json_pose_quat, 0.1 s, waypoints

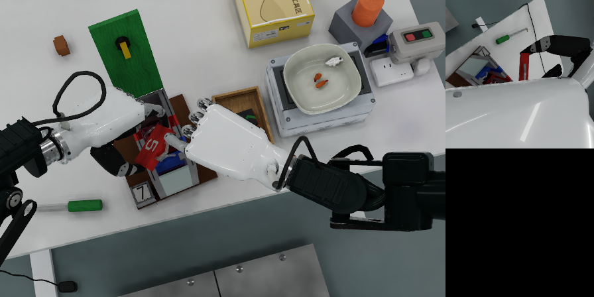R 404 -20 343, 22 64 -73, 42 62 67, 33, tips -27 122 160, -32 177 178, -33 125 126, -53 131 115, -72 137 105. L 430 25 300, -36 -53 -77, 70 -70 16, 62, tips 28 99 193, 29 196 203, 39 130 153, 60 135 147, 81 139 140. Camera 155 -14 1118, 28 -7 -96, -25 -97 0
{"right": {"position": [0.404, -0.020, 0.343], "rotation": [0.026, 0.242, 0.899, 0.365], "gripper": 0.033, "thumb": [-0.027, 0.122, 0.160], "index": [-0.032, 0.177, 0.178], "middle": [-0.033, 0.125, 0.126], "ring": [-0.053, 0.131, 0.115], "little": [-0.072, 0.137, 0.105]}, "left": {"position": [0.430, 0.025, 0.300], "rotation": [0.196, 0.878, 0.337, -0.279], "gripper": 0.062, "thumb": [0.028, 0.099, 0.193], "index": [0.029, 0.196, 0.203], "middle": [0.039, 0.130, 0.153], "ring": [0.060, 0.135, 0.147], "little": [0.081, 0.139, 0.140]}}

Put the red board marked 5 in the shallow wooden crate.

{"right": {"position": [0.405, -0.016, 0.343], "rotation": [0.044, 0.226, 0.905, 0.358], "gripper": 0.038, "thumb": [-0.027, 0.123, 0.160]}, "left": {"position": [0.430, 0.023, 0.303], "rotation": [0.196, 0.879, 0.337, -0.274], "gripper": 0.048}}
